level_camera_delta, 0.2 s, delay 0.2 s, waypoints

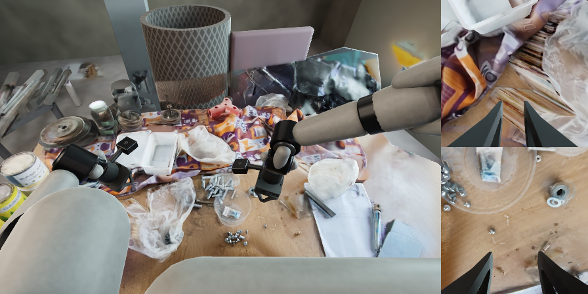R 135 568 362, -6 100 2, 34 0 94, 43. L -285 551 398, 18 91 38, 87 4 -49, 20. Base. Camera 691, 0 71 70, 100 0 0

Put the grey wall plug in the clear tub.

R548497505501502497499 L532503520502515502501 B500500500
